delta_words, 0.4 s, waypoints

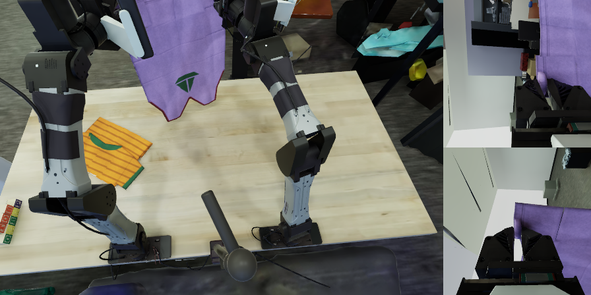R -33 334 688, -50 -14 85, -7 99 12, 11. L -236 325 567, 26 14 96, 9 98 -16, 12. Camera 851, -1 87 48, 100 1 0

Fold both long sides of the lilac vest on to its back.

R close 11 L close 12
